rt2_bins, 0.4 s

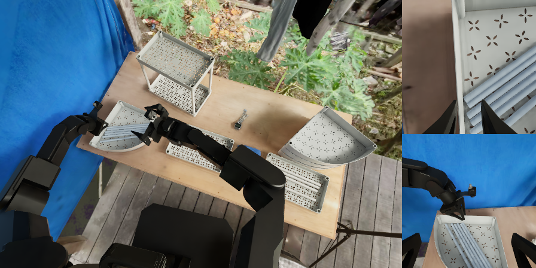R 460 198 268, 20 95 -22, 98 -20 0, 98. L 484 440 62, 44 -15 -89, -31 -95 1, 25. Camera 191 -90 1026, 33 8 -94, 21 -98 -1

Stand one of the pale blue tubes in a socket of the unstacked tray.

0 128 128 128 128 128 128 1 118 105 131 142 149 86 189
